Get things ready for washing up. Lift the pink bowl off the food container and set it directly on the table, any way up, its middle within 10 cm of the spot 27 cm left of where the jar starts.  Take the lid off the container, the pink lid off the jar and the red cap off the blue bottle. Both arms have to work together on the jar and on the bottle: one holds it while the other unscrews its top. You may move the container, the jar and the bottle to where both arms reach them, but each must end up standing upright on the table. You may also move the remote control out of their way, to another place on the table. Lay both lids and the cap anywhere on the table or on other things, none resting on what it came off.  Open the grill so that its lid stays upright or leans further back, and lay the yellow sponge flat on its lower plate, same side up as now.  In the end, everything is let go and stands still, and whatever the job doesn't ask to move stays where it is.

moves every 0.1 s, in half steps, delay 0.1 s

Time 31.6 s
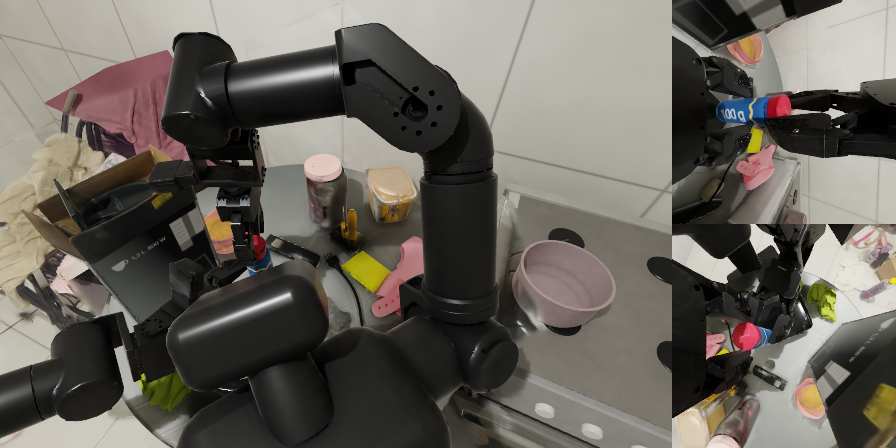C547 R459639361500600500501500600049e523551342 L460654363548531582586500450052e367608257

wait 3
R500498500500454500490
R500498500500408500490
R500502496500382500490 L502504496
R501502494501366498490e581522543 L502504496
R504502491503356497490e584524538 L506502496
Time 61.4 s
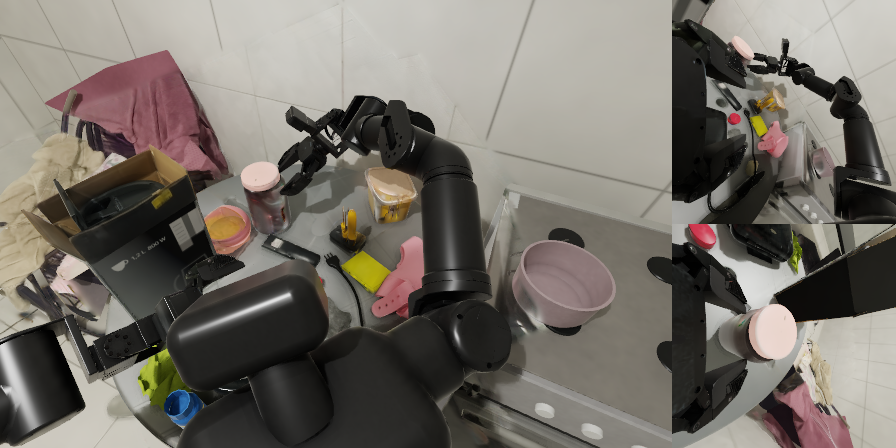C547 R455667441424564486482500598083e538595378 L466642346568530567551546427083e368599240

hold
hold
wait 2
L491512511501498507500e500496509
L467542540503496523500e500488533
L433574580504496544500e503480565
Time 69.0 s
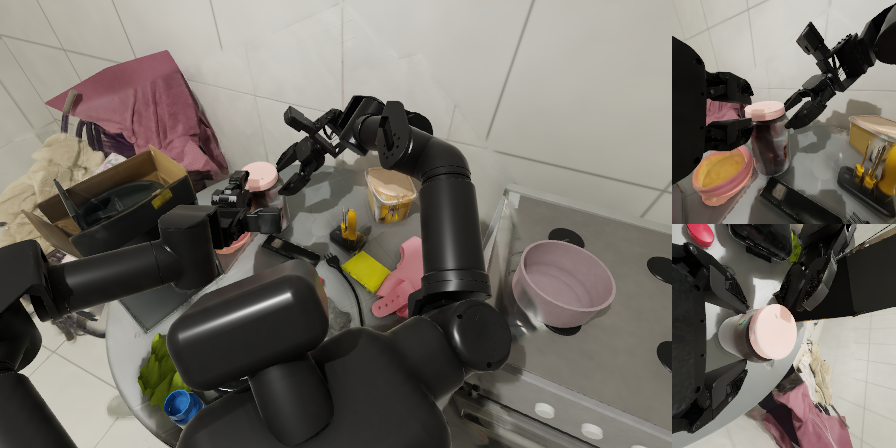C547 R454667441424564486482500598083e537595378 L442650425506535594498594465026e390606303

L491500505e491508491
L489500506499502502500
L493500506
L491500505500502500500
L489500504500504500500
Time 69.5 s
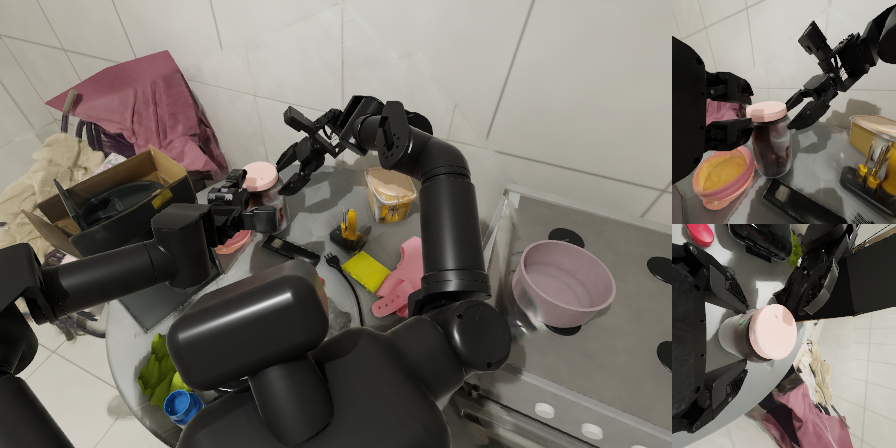C547 R454667441424564486482500598083e537595378 L441650427508535593498594465026e389607302

L488500503
L487500505
L491500505502502501500
L491500505
L492502503
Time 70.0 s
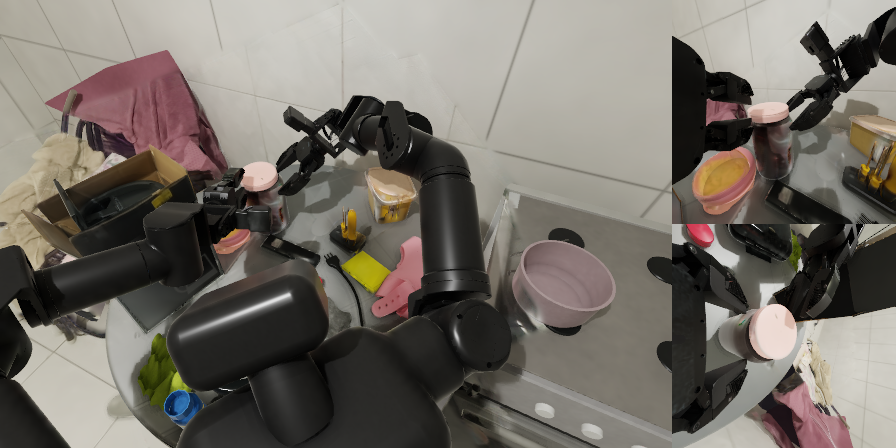C547 R453667441425564486482500598083e537595378 L439650428510534593497594466026e388607301

hold
hold
hold
hold
hold
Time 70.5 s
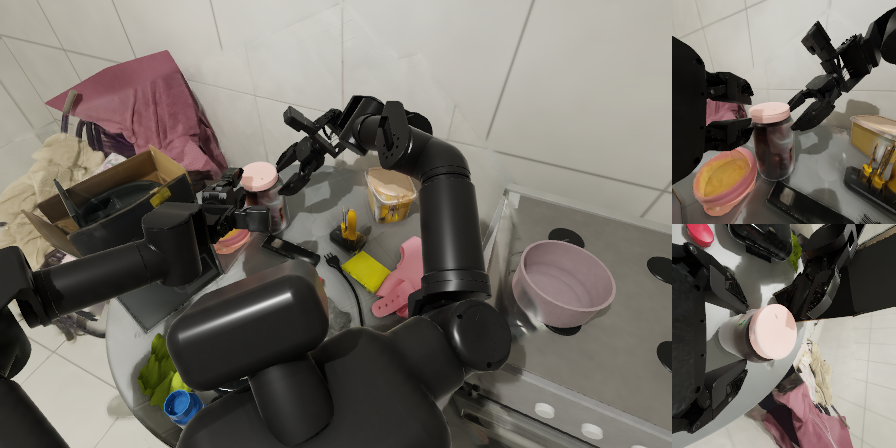C547 R453667441425564486482500598083e537595378 L438651428510534593497594466026e388607301

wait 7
L505498504
R498500499 L509498509
L513498510
L510498507
L513498501498498499500
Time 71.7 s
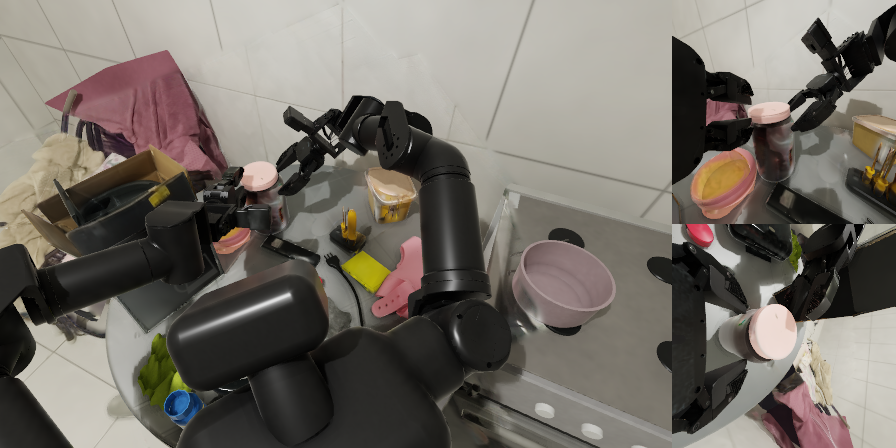C547 R453667441425564486482500598083e537595378 L438651429509534594497594466026e389607302

L517498497498496499500
L522498495
L522498495501498498500
L522498495501496498500
L525498494
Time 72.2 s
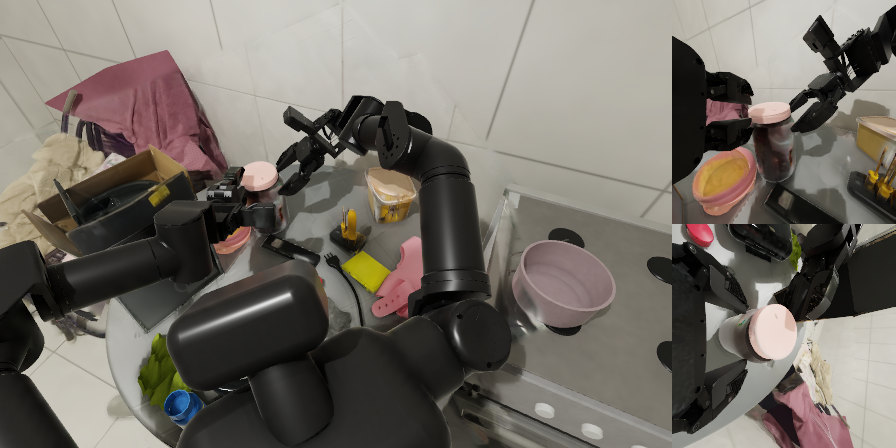C547 R453667441425564487482500598083e537595378 L439651429504535594498594465026e391608304

L527498494500498500500
L525498494
L526498496501500498500
L524498495501498498500
L527498494501498498500
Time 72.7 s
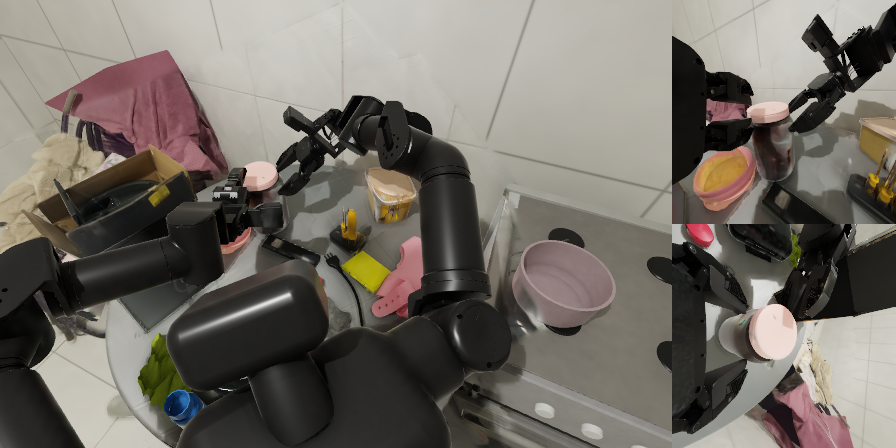C547 R453667441425564487482500598083e537595378 L440651428500534594500594466026e393608306

L528498495501498498500
L526498496499498497500
L526498496
L523498497
L519500497e505512504
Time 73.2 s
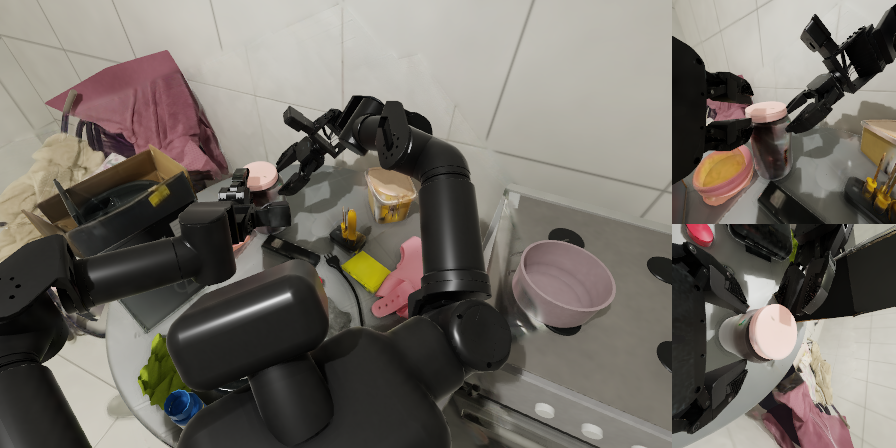C547 R453667441425564487482500598083e537595378 L442651427496535594501594465026e395609308

L518500499e505512504
L515500500
L513500499
L513500499
L513500499
L513500499
L513500499
L513500499
L513500499
L513500499
L513500499
L511500494
L509502489500504500500
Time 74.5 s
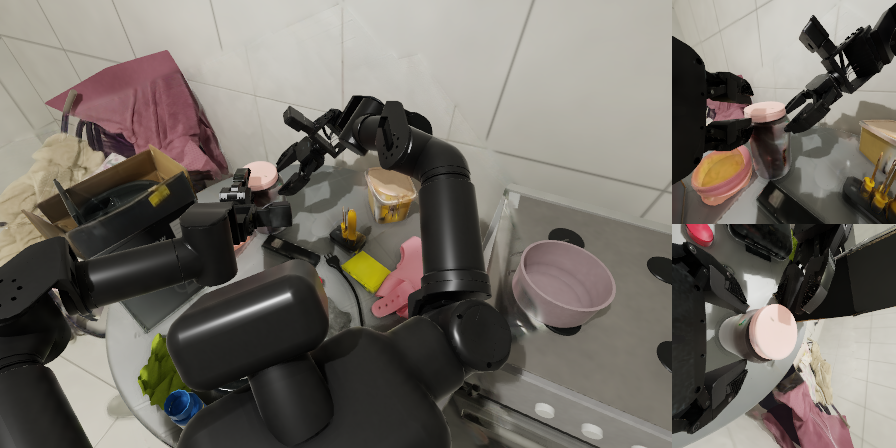C547 R453667442425564487482500598083e537595378 L443651427497535594501594465026e395610308

L506502487500506500500
L500502489
L498500490500504500500
L503498493
L501500498502506501500
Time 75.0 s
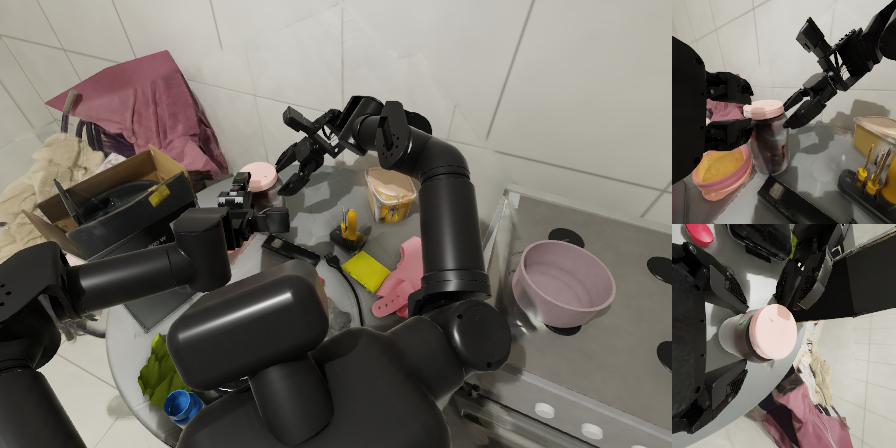C547 R453667441425564486482500598083e537595378 L443651425500535594501594465026e392610306

L501502498502508501500
R501500503 L494504499500508500500
L496502498500510500500
L496502500500506500500
L495502502499506502500
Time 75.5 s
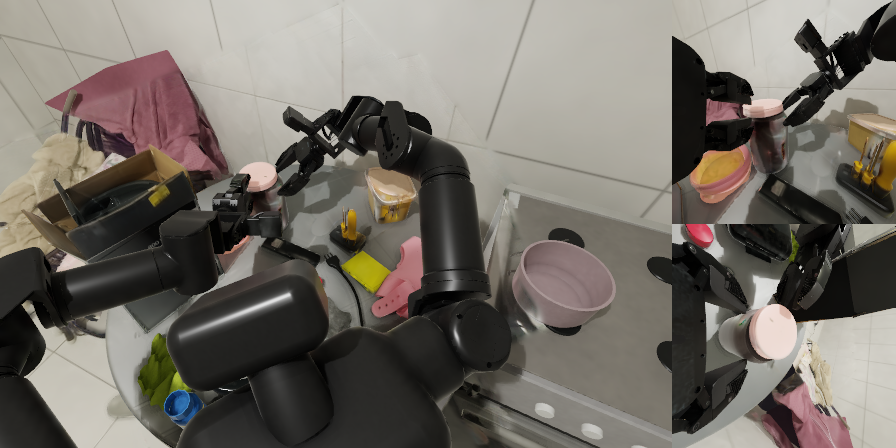C547 R453667441425564486482500598083e537595378 L443652425507534594498594466026e389610303

L499502502500510500500
L492502503500510500500
L493502501
L497500503500506500500
L500502504500510500500
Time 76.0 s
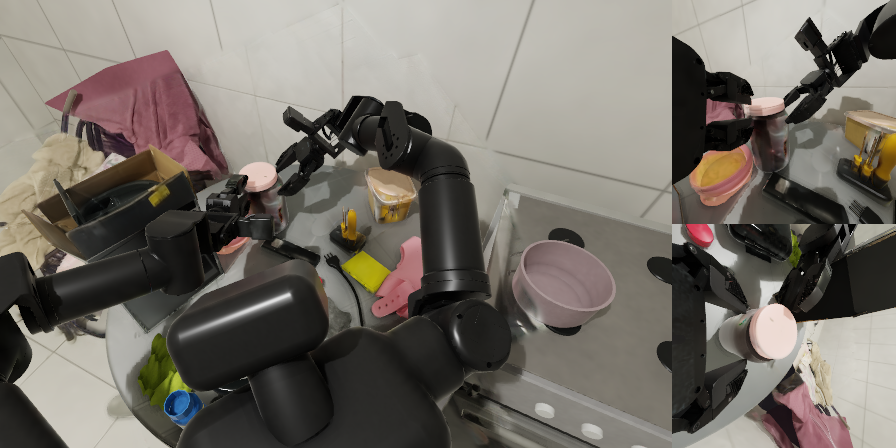C547 R453667441425564486482500598083e537596378 L442653425513535593496594466026e387609300

L492504503499508502500
L495500502
hold
L503498499
L504498500
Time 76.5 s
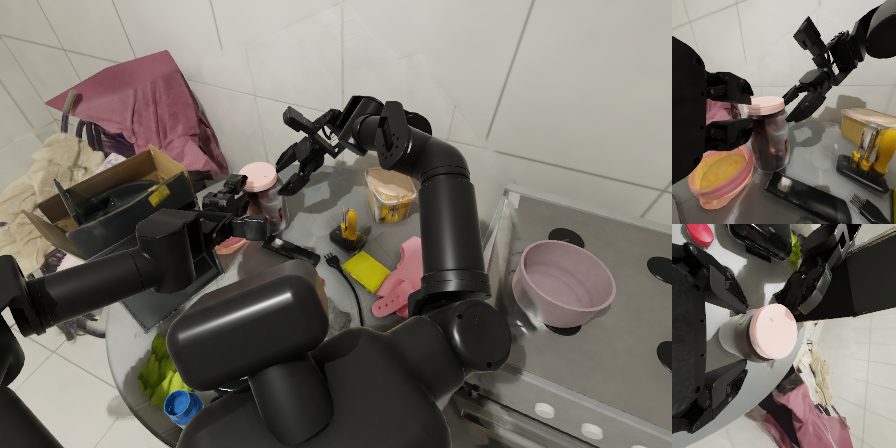C547 R453667441425564486482500598083e537596378 L441654426517535592494594465026e385609299

L504498500
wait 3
L503500503
L504500506
L503500508
L503500508
L502500505
hold
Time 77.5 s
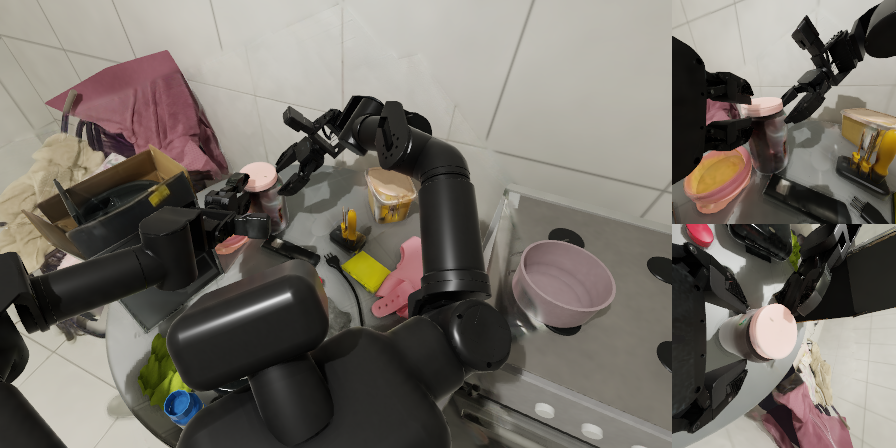C547 R453667441425564486482500598083e537596378 L442654427517535592494594466026e386609300

hold
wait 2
L500500504
L501500507
L500500504
hold
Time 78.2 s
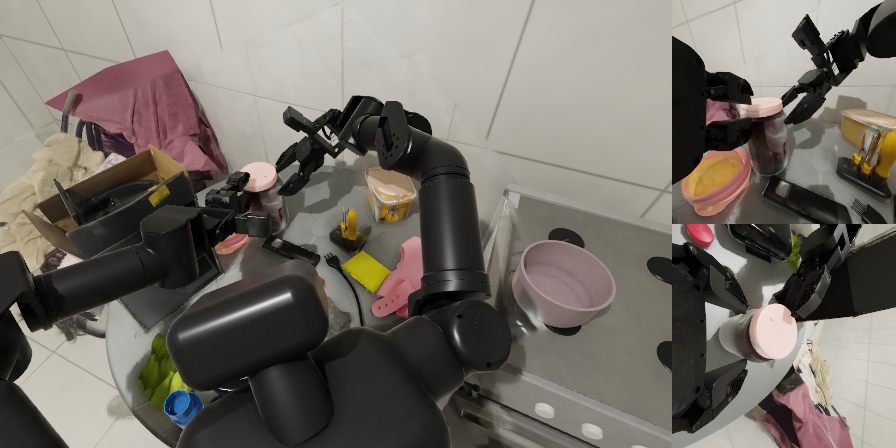C547 R453667441425564486482500598083e537596378 L442654428517535592494594465026e387609300

hold
hold
L500500500500500500474
L500500500500500500474
L500500500503500499481
L500500500503500499481
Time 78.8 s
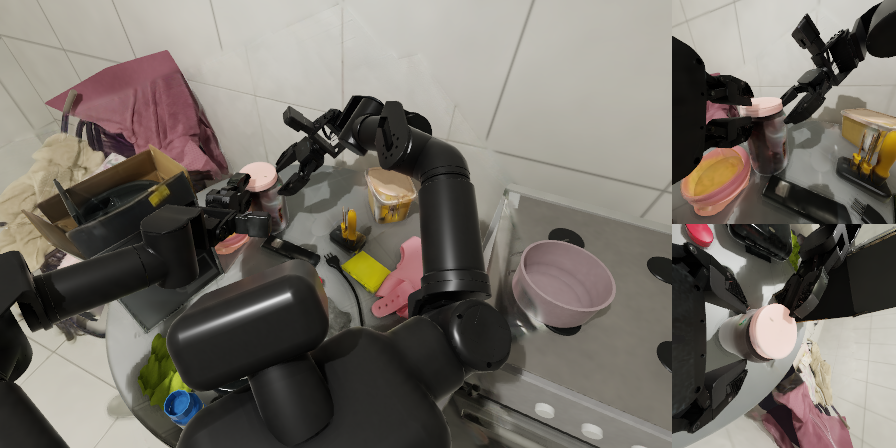C547 R453667441425564486482500598083e537596378 L442654428517535592494594466020e387609301

L500500500500500500481
hold
hold
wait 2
R498500499500506500500 L504498500500492500490
R498500499500512500500 L510498498500486500490
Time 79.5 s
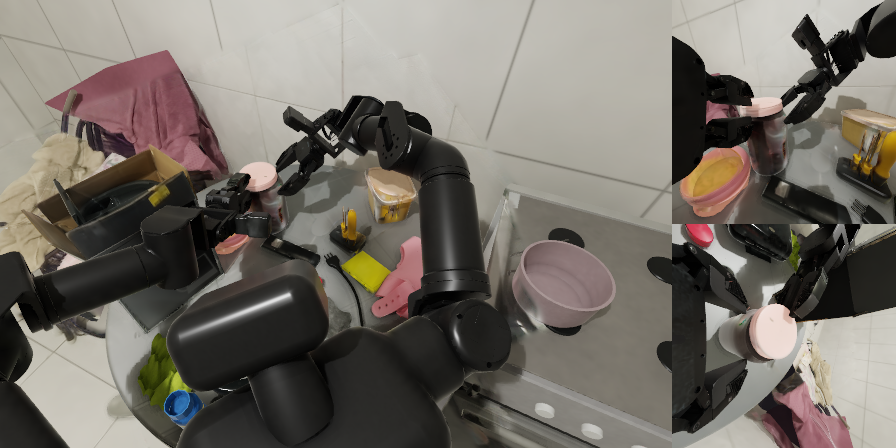C547 R453667441424564487483500598083e537595378 L442654428516535592494594466020e387610301

R502498495498514499500 L520498496500486500490
R501498494498514499500 L520500496500486500490
R499498493499508502500 L517500497501492498490
R499498493499506502500 L519500497501492498490
R502498496500510500500 L519500497500490500490
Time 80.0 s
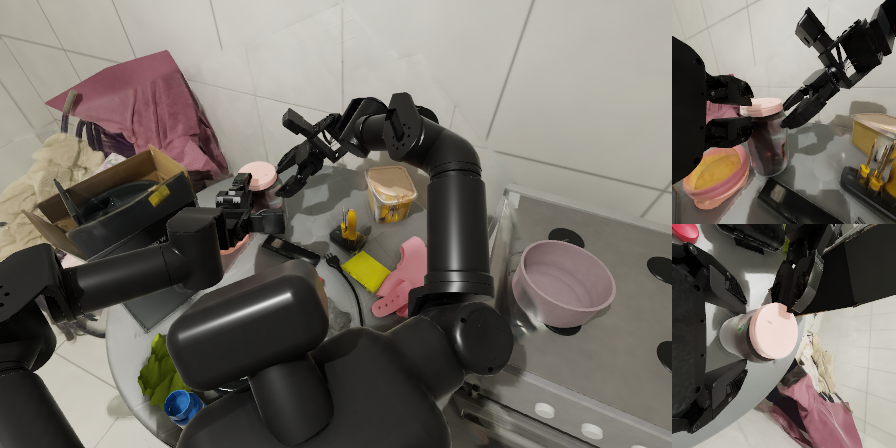C547 R453667441424564495493500600083e541590376 L443653428504534594499594466020e392611306

R502498496500508500500 L519500497500492500490
R500498496499508502500 L519500497501494498490
R499498497500510500500 L518500499499492497490
R500498496500508500500 L521500498499492497490
R498498495 L519498497
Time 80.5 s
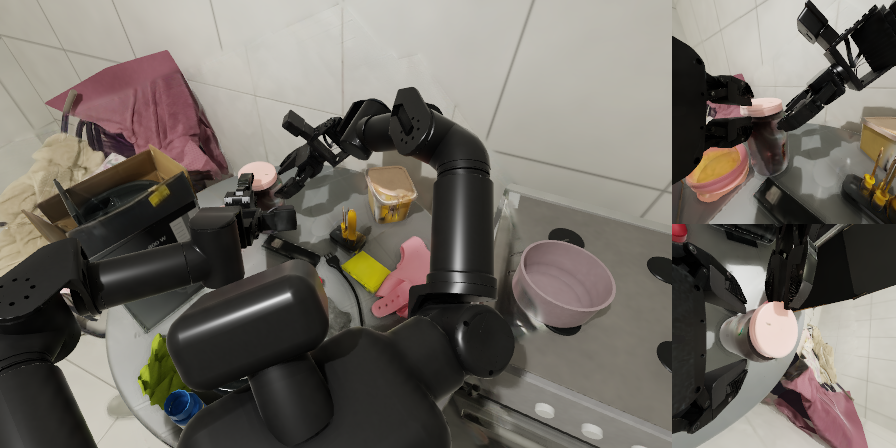C547 R453667441424565501502500600083e543587375 L444654427494535594502594465020e397612310

L516498498
L512496499
L512492499
L512490499
L512486499
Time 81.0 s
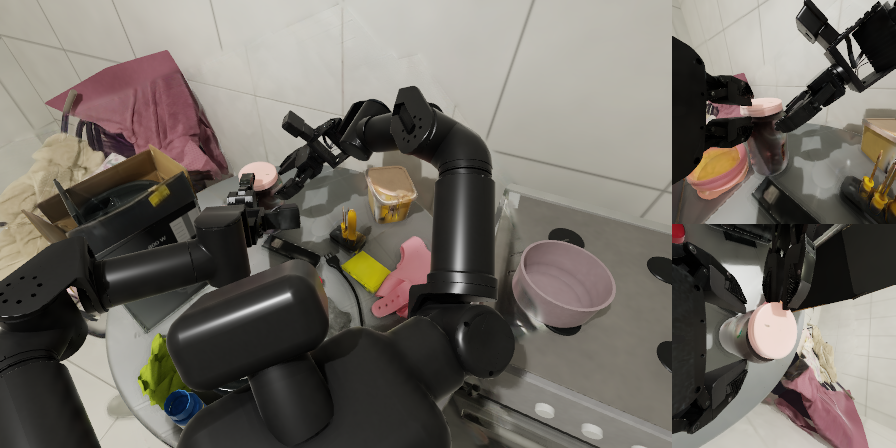C547 R453667440424564502502500600083e544586375 L445653427493535593503594465020e399613311

L513486499
L513484499e500506500
L512486499e500506500
L511486500
L511492500
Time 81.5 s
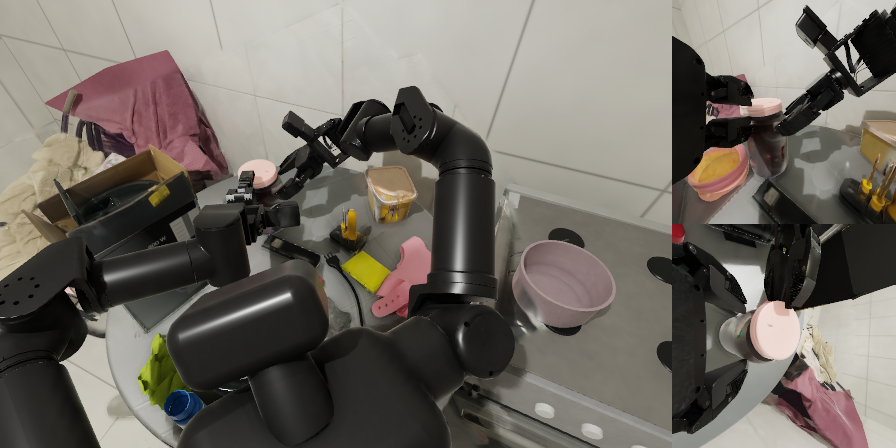C547 R453667440423564502502500600083e544586375 L445651427493535593503594465020e399613311

L511494500
L511494500
L511494500
L511494500
L509496500
L509496500
L507496499
L507498499
L504498500
hold
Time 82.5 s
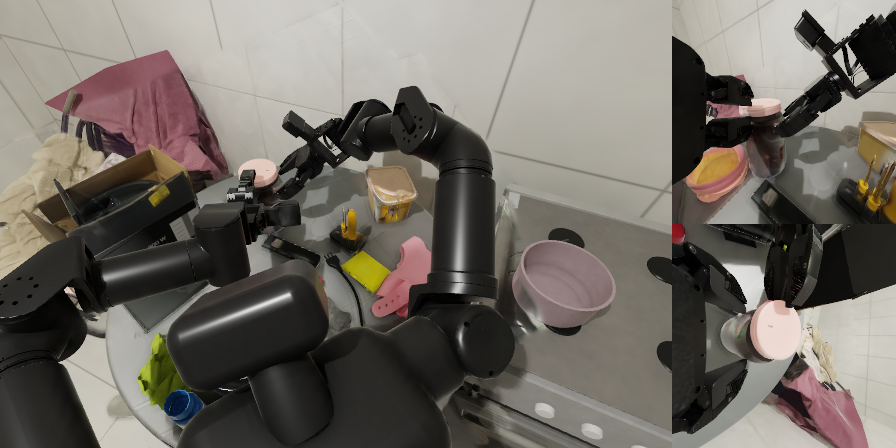C547 R453667440423564502503500600083e544586375 L446650427494535594503594465020e398612310

hold
L502490501
L502478501
L498476490500502500490
L488482479499504502490
L464496477495502502490
L461498480
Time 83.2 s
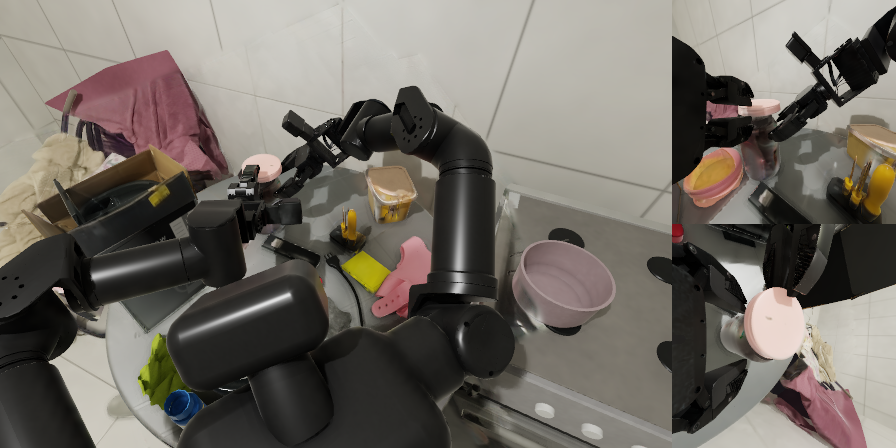C547 R453667440423564502503500600083e544586375 L449645424499534594501594466019e396609309

L462504476497500503490
L464512473495502502490
L459514475495502502490
L461514476497502501490
L461514474497502501490
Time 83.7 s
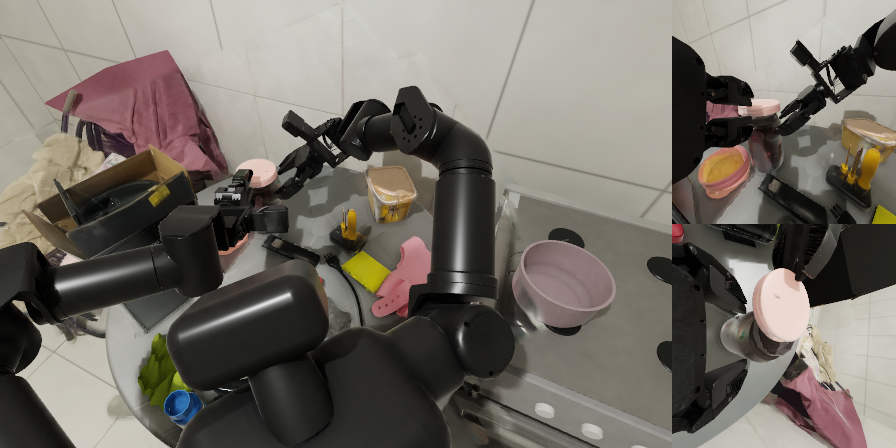C547 R453667440423564502503500600083e544586375 L446644418505536593499593464019e389606302

L461514474495502502490
L461512474495502502490
L463510481
R504498500 L463514479497498503490
R506496501 L467514476495502502490
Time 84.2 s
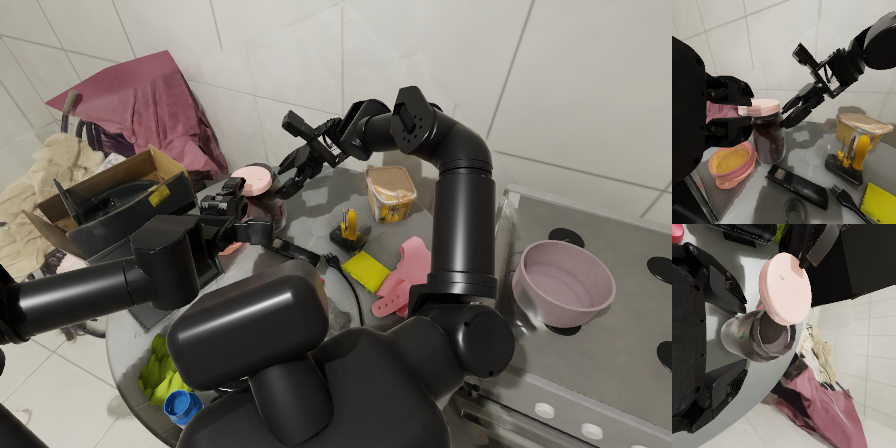C547 R453667440423564502502500600083e544586375 L443644412511537592496593463019e382605294

R508494501 L461516476495502502490
R509494500 L460514477496502500490
R512496499 L461516474495502502490
R510494498 L461514476495500502490
R509494500 L463514475496502500490
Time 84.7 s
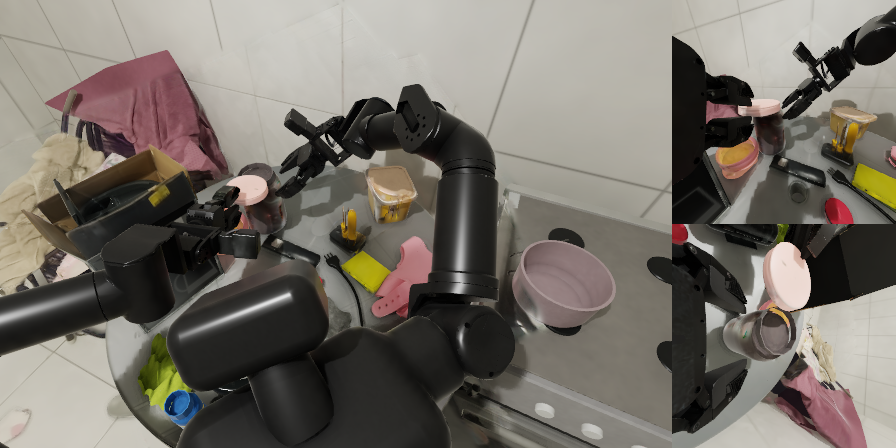C547 R455666440423564502503500600083e545585374 L440645405517539590493592461019e377604286

R507494499 L465514480
R509496500 L464522484495500502490
R509496500 L469528482494502504490
R509496500 L463530481492502503490
R510494498 L466532483492502503490
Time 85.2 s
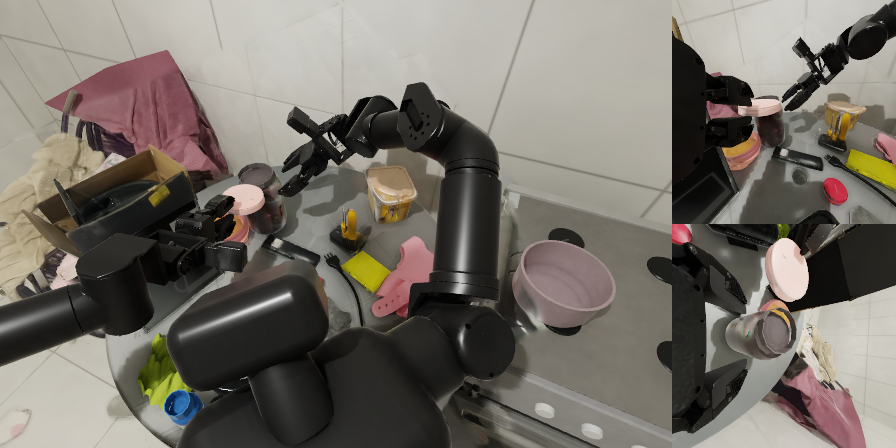C547 R456665440423564502503500600083e546584374 L438648399523542588489591460019e373603278

R510494498 L463530485493500501490
R509494500 L464532484493500501490
R509496500 L464530484492500503490
R507496499 L466526489495500502490
R505498498 L469528497495498502490
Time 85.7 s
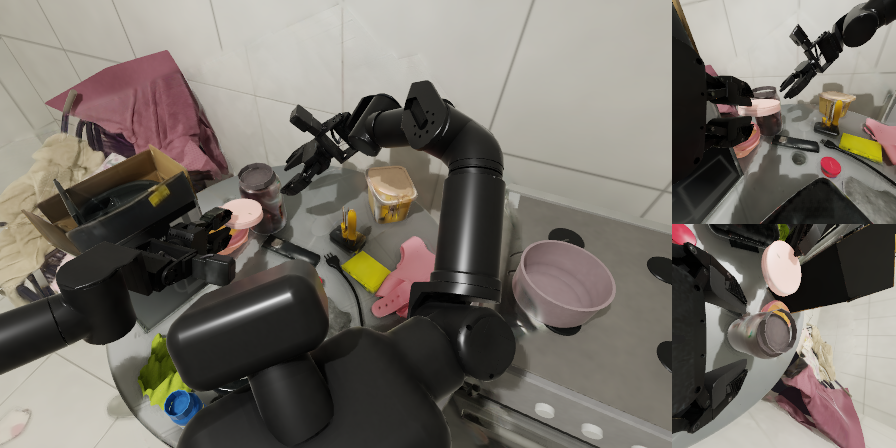C547 R458663440423564502503500600083e547584373 L436653394529546584485589457019e371604273

L471536500492498503490
L476542500492498503490
L476544500492498503490
L476544500490498502490
L474544499492498503490
